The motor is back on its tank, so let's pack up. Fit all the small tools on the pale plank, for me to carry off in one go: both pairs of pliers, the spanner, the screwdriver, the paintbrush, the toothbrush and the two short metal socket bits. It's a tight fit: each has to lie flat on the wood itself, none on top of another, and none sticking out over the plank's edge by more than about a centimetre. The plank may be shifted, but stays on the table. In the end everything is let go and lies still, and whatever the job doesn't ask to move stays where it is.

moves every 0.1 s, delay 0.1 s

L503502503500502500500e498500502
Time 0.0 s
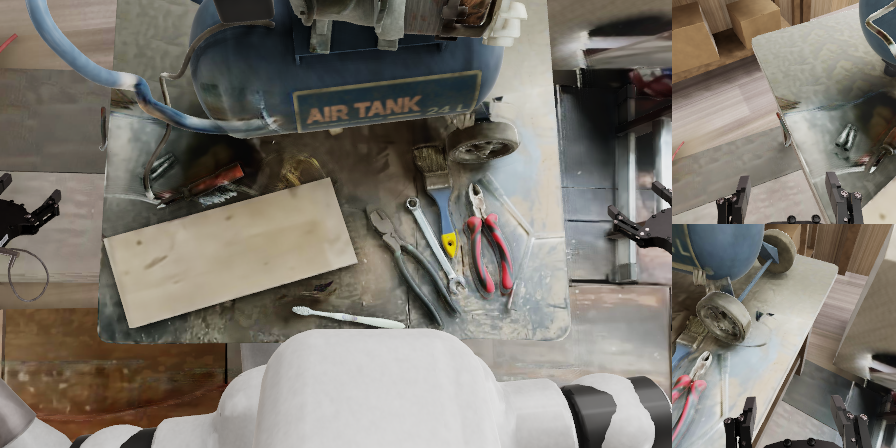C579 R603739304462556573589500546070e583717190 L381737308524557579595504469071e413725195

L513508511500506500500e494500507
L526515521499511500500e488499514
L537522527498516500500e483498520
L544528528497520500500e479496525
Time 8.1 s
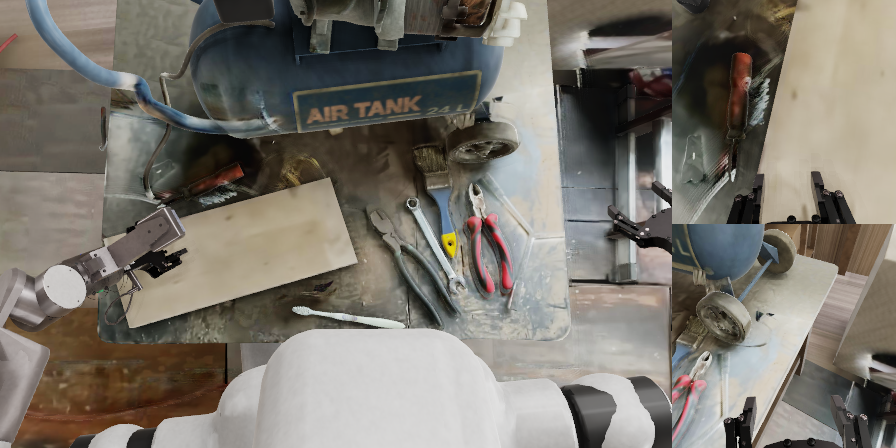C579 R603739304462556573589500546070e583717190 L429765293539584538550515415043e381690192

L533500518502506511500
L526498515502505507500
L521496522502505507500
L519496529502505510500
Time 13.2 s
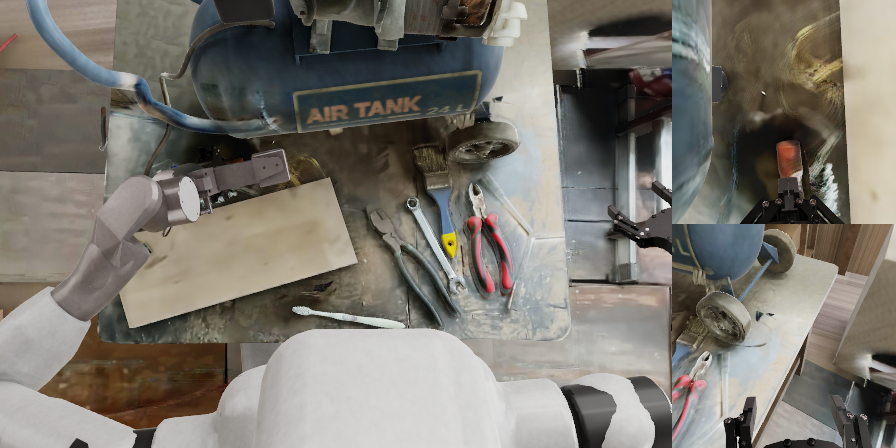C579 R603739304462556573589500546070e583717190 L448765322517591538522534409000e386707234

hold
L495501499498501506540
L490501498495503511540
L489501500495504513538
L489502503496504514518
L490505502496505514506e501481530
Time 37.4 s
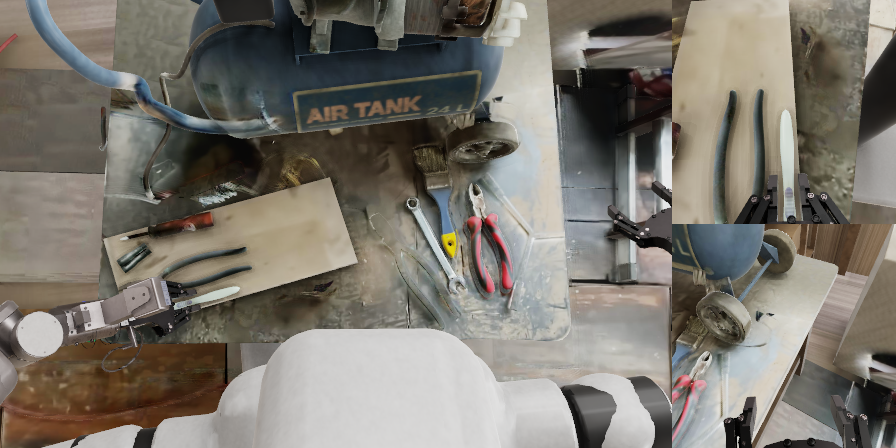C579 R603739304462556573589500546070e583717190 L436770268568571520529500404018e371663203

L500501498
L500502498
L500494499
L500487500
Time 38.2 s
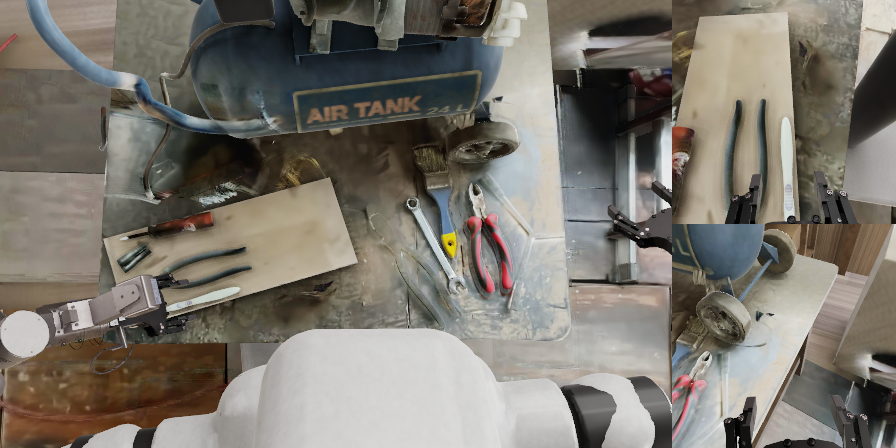C579 R603739304462556573589500546070e583717190 L434760267568571520529499404055e374660195

L482478510501498501509
L493493506
hold
hold
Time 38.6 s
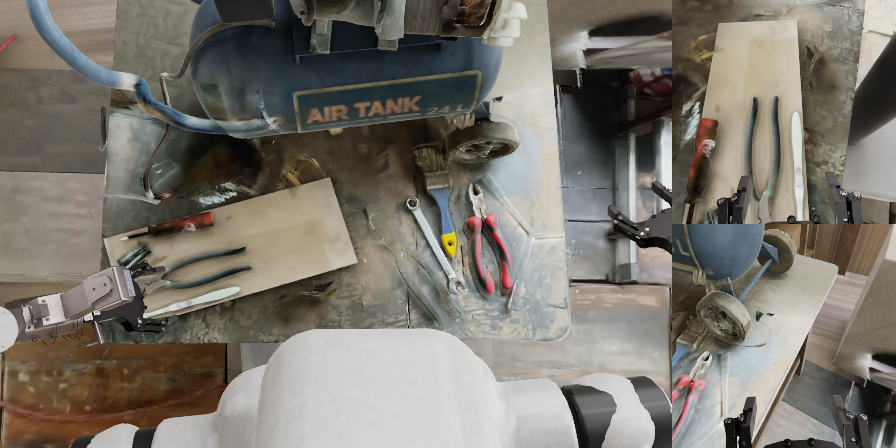C579 R603739304462556573589500546070e583717190 L429753269567571521530499405069e376658189

hold
L491500504e500501500
L468500512500496501500e500504500
L442499521499492501500e499507500
L424495525500490501500e499510501
L420489525501489501500e499510502
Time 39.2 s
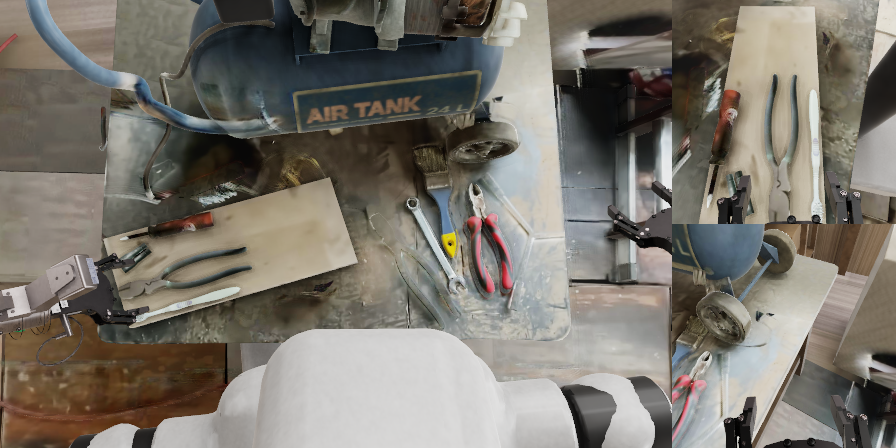C579 R603739304462556573589500546070e583717190 L414752273566571524536498407069e376660189

L431487519502490501500e499508502
L453489513503493501500e499506502
L480495506501497500500e499503501
L495498503
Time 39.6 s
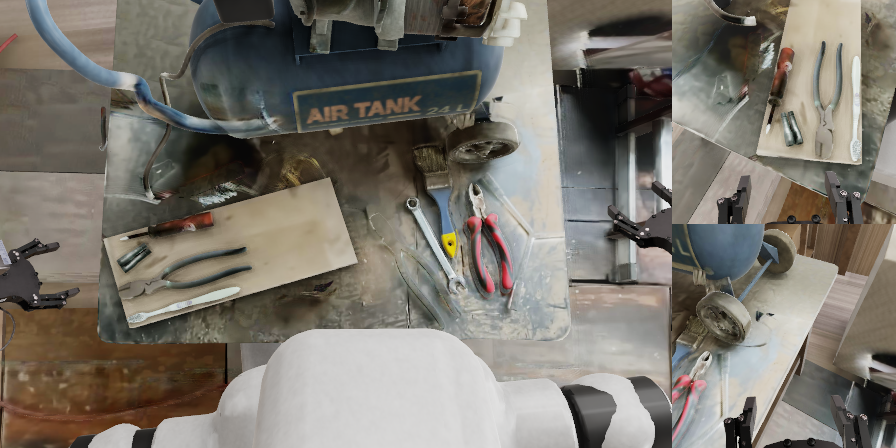C579 R603739304462556573589500546070e583717190 L390748279562571533547500412069e376663189

hold
hold
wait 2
R499502501e500499499
R495507503500500499500e500498497
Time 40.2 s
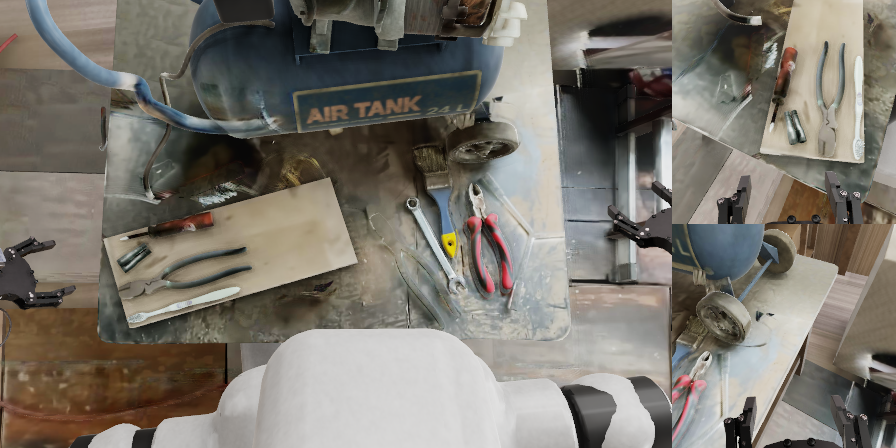C579 R604739304462556573589500546070e583717190 L390748279562571533547500412069e376663190

R489513505499500498500e500495494
R483519507498499497500e501493491
R477525507498499497500e501490489
R471528506499499497500e500488487
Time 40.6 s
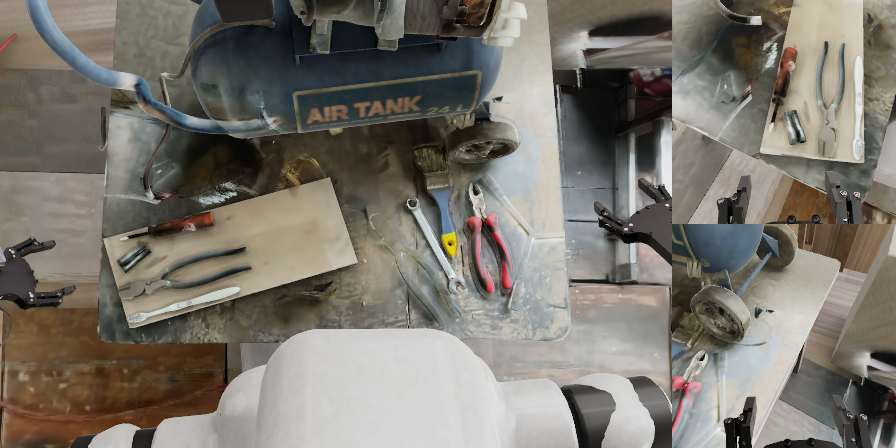C579 R600745307465558573589497545070e583714188 L390748279563571533547499412069e376663190

R464529503499500498500e500486485
R460530501e500484484
R456529497499500500500e500483485
R454526493500501501500e500482484
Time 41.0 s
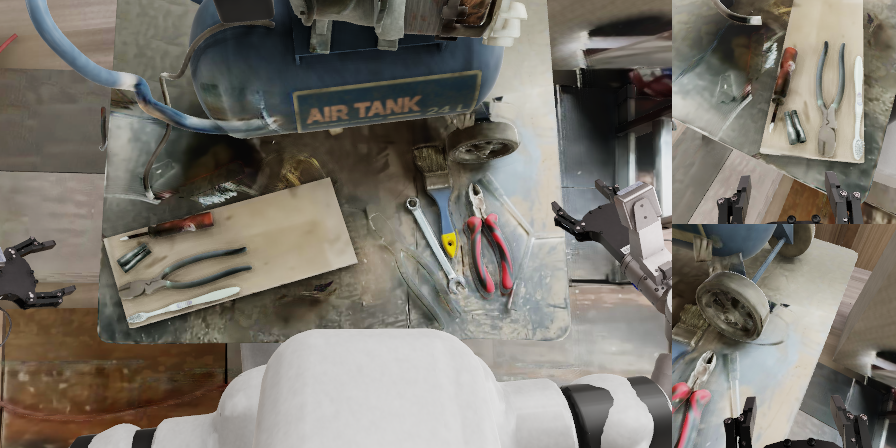C579 R587756308468559574590493544070e583709182 L390748279563571533547499412069e376663190

R453522490500502502500e500481484
R455519486499504503500e500481486
R458514484499504503500e500482487
R462510483499504504500e500483489
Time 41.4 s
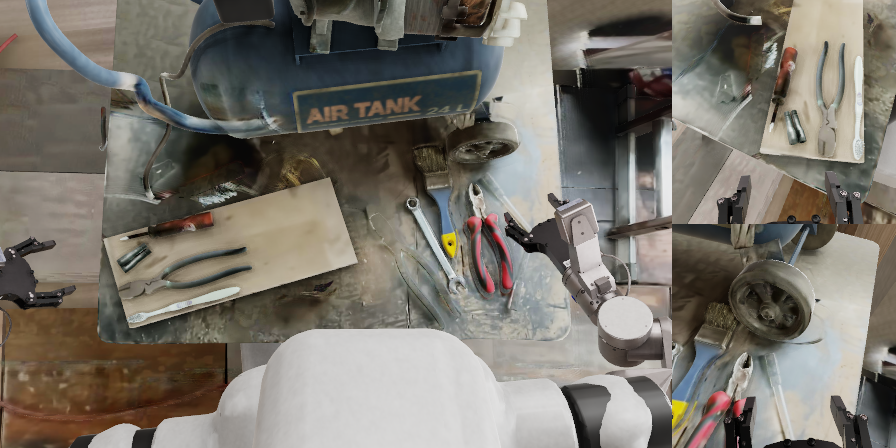C579 R570764305472558576592494539070e584702177 L390748279563571533547499412069e376663190

R468508484500504504500e500485490
R474506485499504504500e500488492
R480504488499503503500e500490494
R488501493e500494497
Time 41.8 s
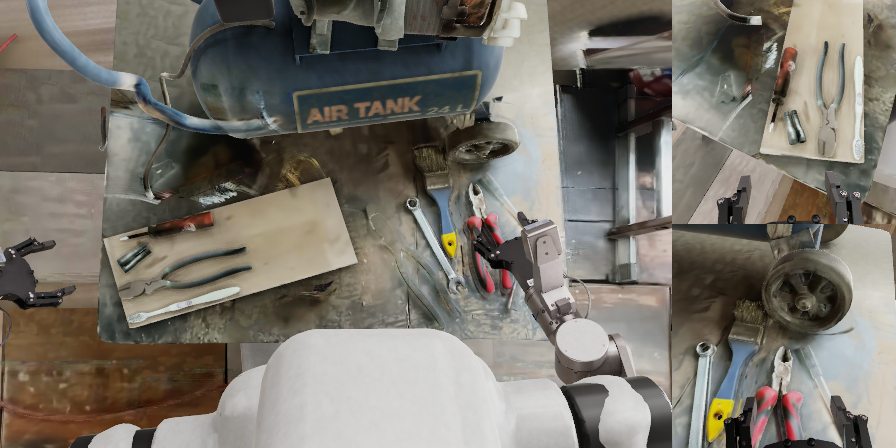C579 R559767299474557578595499532070e584697173 L390748279563571533547499412069e376663190

R494500496e500497498
R498500499
hold
hold
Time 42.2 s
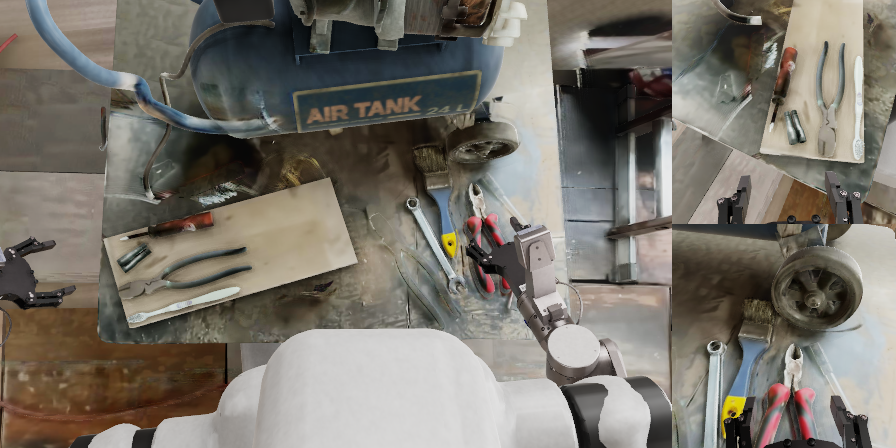C579 R557767297474557578595500532070e584696173 L390748279563571533547499412069e376663190

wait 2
R499504504
R498509508
R497511508
R498512505
R499513503
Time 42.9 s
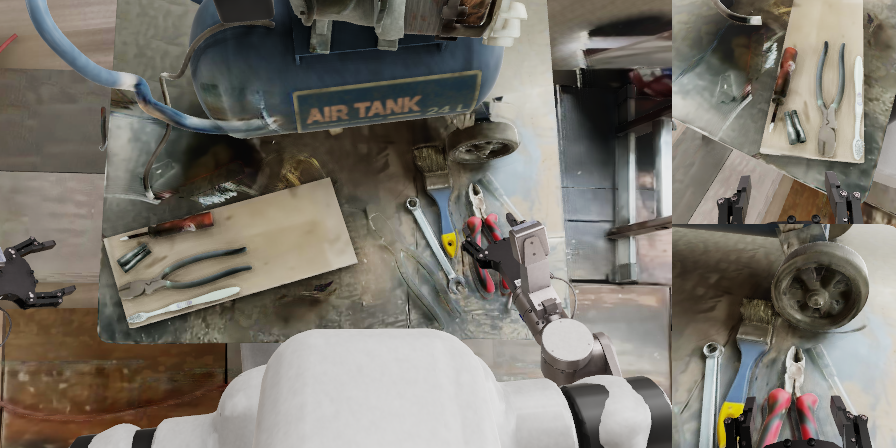C579 R556770300474557578595500532070e584699175 L390748279563571533547499412069e376663190

R500511501
R500508501
R500507500
R500504500499500500460
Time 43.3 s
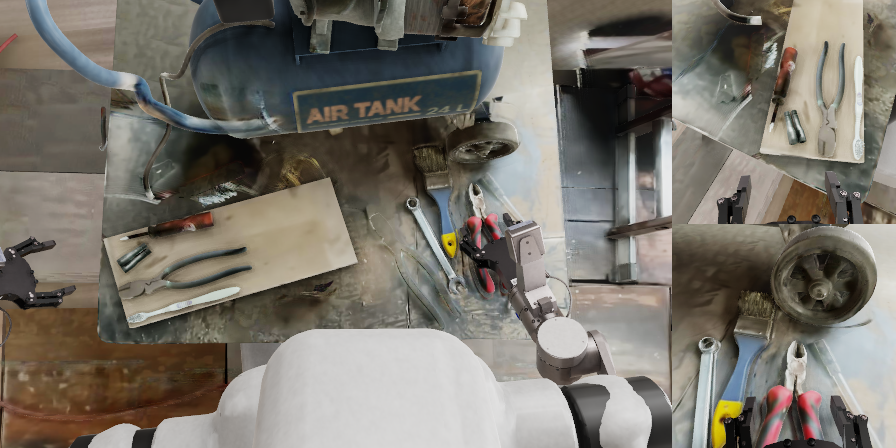C579 R556774300474557578595500532070e583702176 L390748279563571533547499412069e376663190

R500502500499500500460
R500500500500500500460
R500500500500500500460
R500500500500500500460
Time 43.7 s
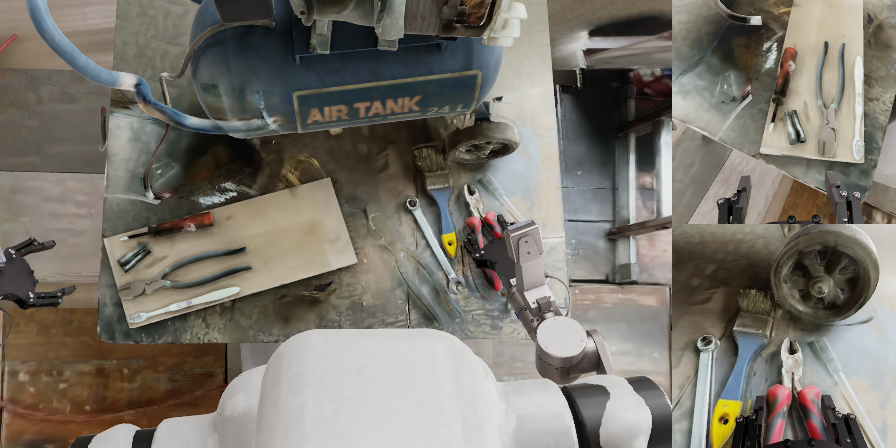C579 R556775300474558577595500532053e583702176 L390748279563571533547499412069e376663190

R501500500500500500460
R501494500
R500488500
R500489501
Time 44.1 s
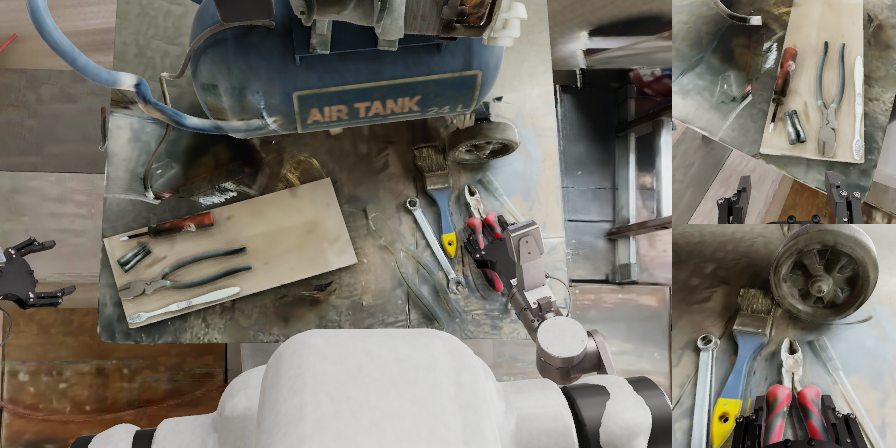C579 R556774300474558577595500532053e583701176 L390748279563571533547499412069e376663190

R500488501
R500486501
R500482502
R500483501
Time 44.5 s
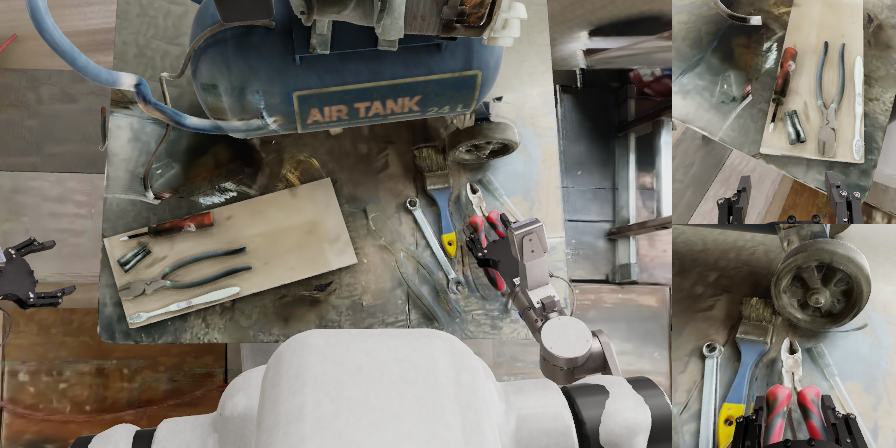C579 R556769300474558577595500532053e584700175 L390748279563571533547499412069e376663190

R500489501
R500495501
R500497501
R500497501
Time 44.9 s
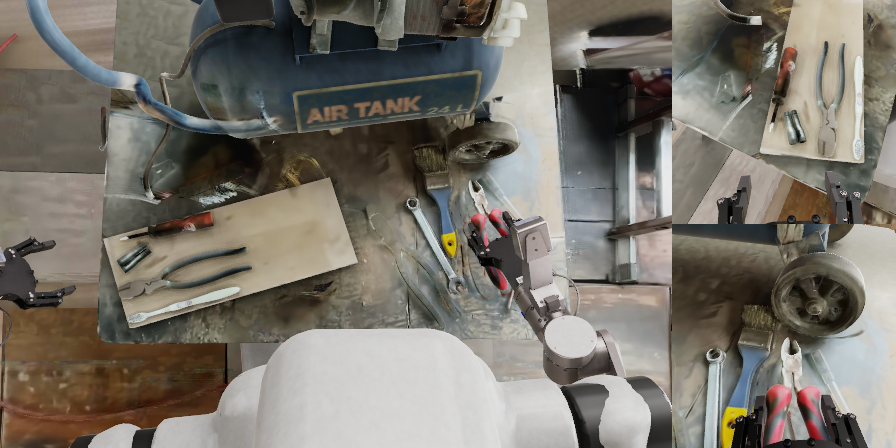C579 R556766300474558577595500532053e584698174 L390748279563571533547499412069e376663190

R500498501
hold
hold
R494499499500496500490
R488500498500493500490
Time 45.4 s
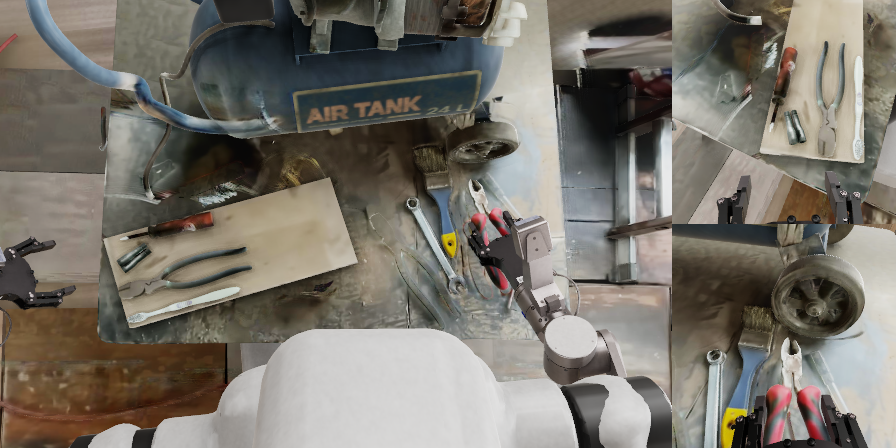C579 R556766300473558577594500533053e584698174 L390748279563571533547499412069e376663190

R485500498500492500490
R484501498500491500490
R487501498500493500490
R488501498500494500490
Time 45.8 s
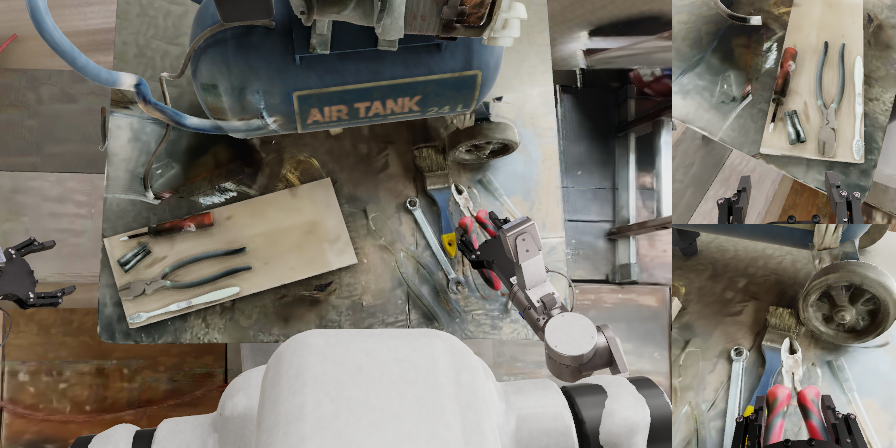C579 R550766299465558574590500543053e588698176 L390748279563571533547499412069e376663190

R486502498500492500490
R485502498501491500490
R485501498501492500490
R486502497500493500490
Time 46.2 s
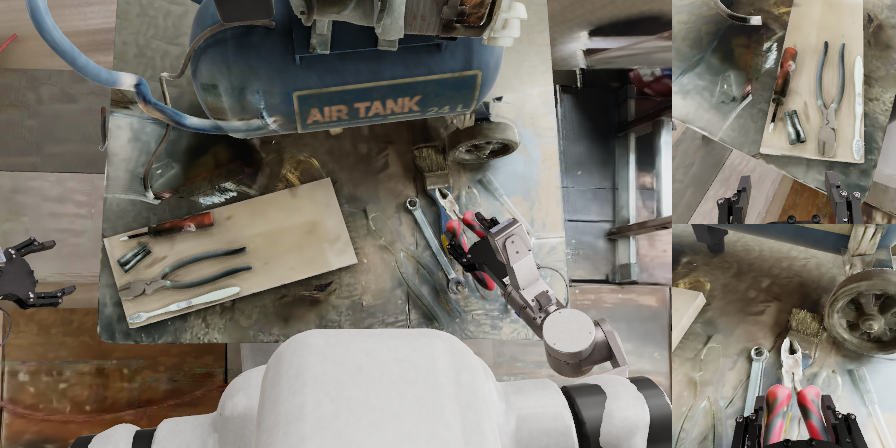C579 R545766298457557570585500553053e592698178 L390748279563571533547499412069e376663190

R486501498500492500490
R485501498500492500490
R485501498500492500490
R485501497500492500490
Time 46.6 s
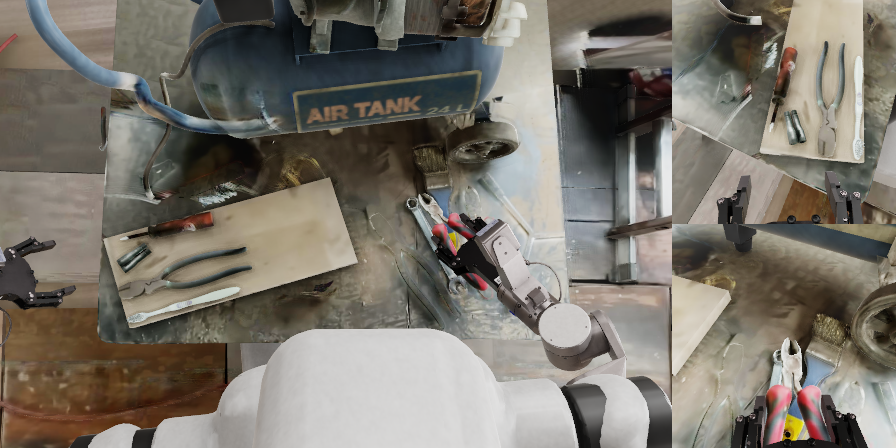C579 R539766297449557565579500562053e595699182 L390748279563571533547499412069e376663190

R486501498500492499490
R486500498500492500490
R485500498500492500490
R485500498500492500490
